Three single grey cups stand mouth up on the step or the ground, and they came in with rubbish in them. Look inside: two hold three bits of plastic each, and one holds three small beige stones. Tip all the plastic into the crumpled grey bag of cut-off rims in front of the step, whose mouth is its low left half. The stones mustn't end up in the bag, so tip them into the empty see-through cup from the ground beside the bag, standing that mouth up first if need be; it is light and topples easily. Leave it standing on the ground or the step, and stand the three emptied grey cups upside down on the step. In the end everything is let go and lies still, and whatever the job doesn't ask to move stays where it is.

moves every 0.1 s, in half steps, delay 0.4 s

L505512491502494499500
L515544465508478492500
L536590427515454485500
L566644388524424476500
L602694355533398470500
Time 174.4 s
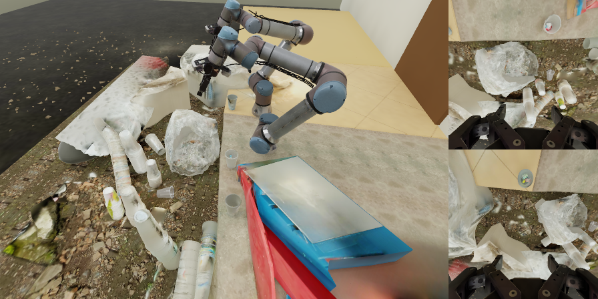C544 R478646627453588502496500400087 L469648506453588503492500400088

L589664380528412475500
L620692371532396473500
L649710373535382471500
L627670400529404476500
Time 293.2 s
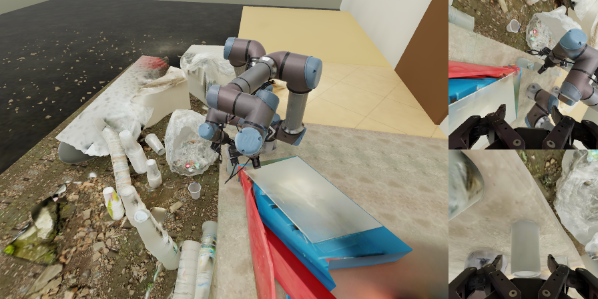C544 R516732508547571553426500567087 L531665419518574565476440576088

R501452502
R500476500
R500490500
R500496500
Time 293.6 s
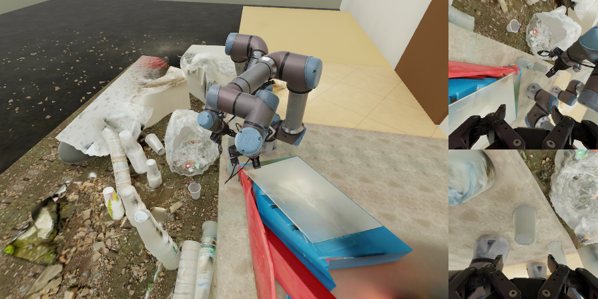C544 R516715508547571553426500567087 L531665419518574565476440576088

hold
hold
hold
hold
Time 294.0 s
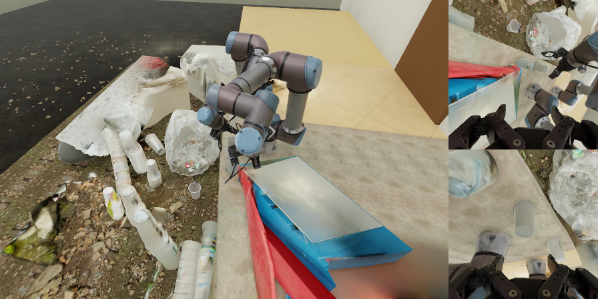C544 R516711508547571553426500567087 L531665419518574565476440576088

hold
hold
hold
hold
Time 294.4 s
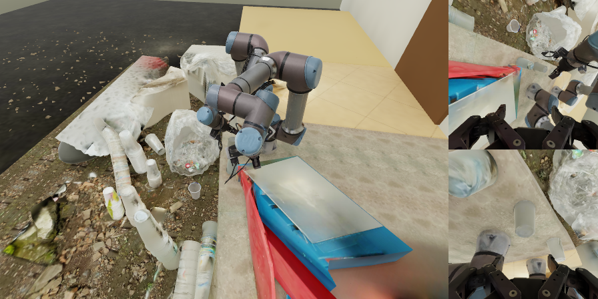C544 R516711508547571552426500567087 L531665419518574565476440576088

hold
hold
hold
hold
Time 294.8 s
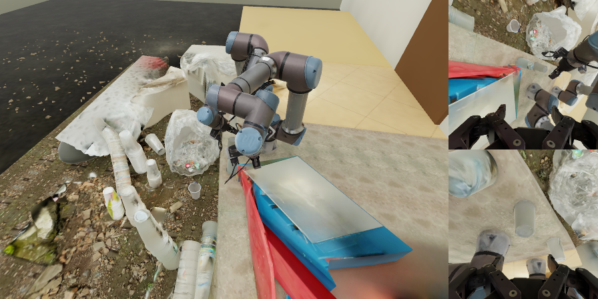C544 R516711508547571552426500567087 L531665419518574565476440576088

hold
hold
hold
hold
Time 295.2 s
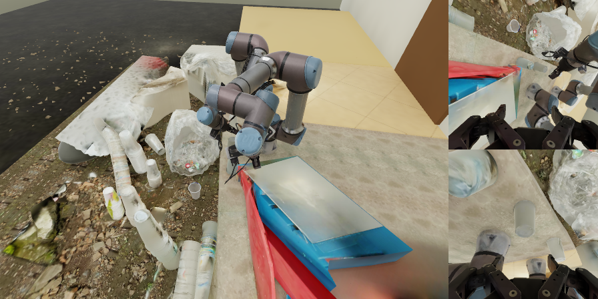C544 R516711508547571552426500567087 L531665419518574565476440576088

done
